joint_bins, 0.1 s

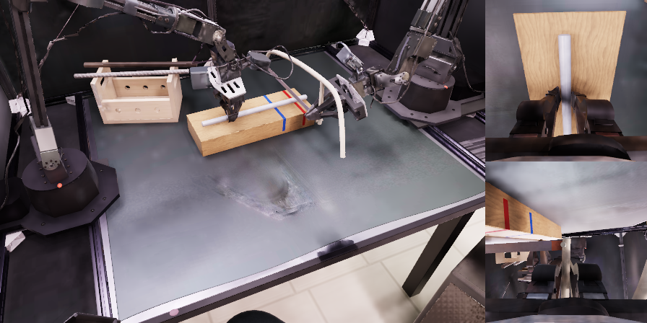R joints 19 1 66 34 -51 -8, -26 -92 97, 14 94 -32, -98 17 9, 1. L joints 13 13 18 -1 51 10, 89 66 63, 0 -13 -99, 100 2 0, 13. Camera -619 305 596, 68 -26 -68, -36 -93 -1

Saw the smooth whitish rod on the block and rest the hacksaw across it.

149 134 119 151 124 119 0 128 128 128 128 128 128 0
